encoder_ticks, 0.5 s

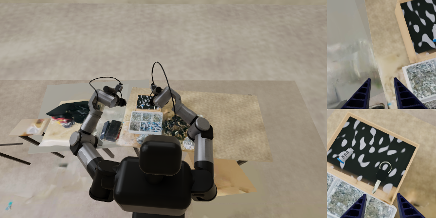R joints -91 -23 55 -60 -63 72 -63, 562 47 144, 45 26 -85, 49 -87 -1, 41. L joints -52 55 -17 -87 59 86 78, 538 291 141, 48 -12 -87, -23 -97 1, 33. Camera -103 -42 1246, 48 3 -87, 7 -100 1
1016,1790,2673,1362,1331,2870,1334,41,1462,2679,1859,1057,2714,3022,2935,33

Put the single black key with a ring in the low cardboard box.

done
